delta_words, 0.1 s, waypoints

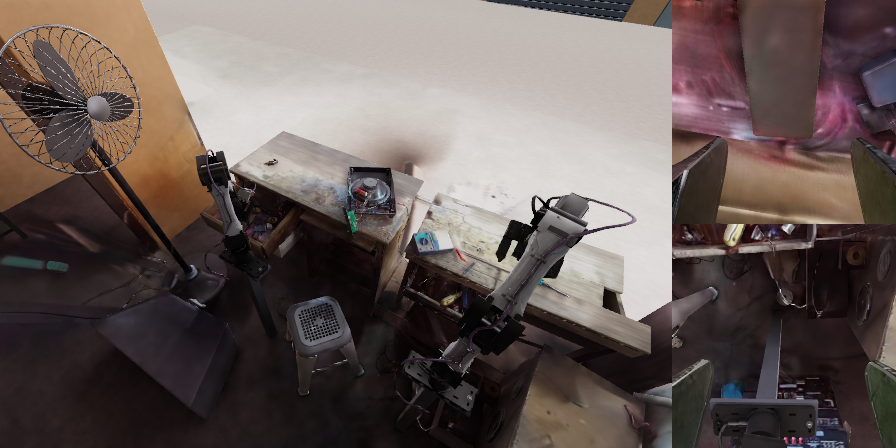R 496 671 470, 25 88 41, 84 2 -54, 87. L -454 1049 987, 11 91 39, 93 5 -37, 71. Camera 982, 0 74 68, 100 0 0

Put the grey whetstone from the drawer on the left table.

R right 0 L right 4 down 3 away 33 tipaway 5 cw 1 tipright 1 open 1
